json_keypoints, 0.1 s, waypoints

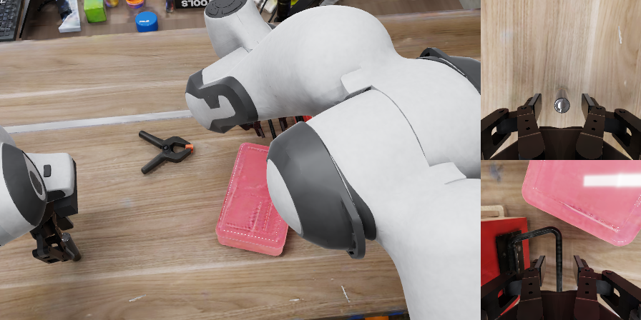R 671 -138 48, 2 -26 -97, -7 96 -26, 35. L 455 247 72, 1 -16 -99, -100 -9 1, 50. Camera 12 3 883, 57 -7 -82, -12 -99 0
{"right": {"points": [668.3, -106.8, 163.6, 673.1, -164.1, 54.8, 669.4, -111.4, 40.6]}, "left": {"points": [453.9, 267.0, 190.5, 420.1, 244.4, 72.3, 489.7, 250.5, 71.8]}}

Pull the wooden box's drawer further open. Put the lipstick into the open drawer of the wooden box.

{"right": {"points": [668.4, -107.7, 163.8, 673.0, -162.3, 54.1, 669.5, -113.0, 41.3]}, "left": {"points": [452.7, 265.3, 192.3, 420.7, 244.1, 74.0, 486.4, 249.3, 73.6]}}
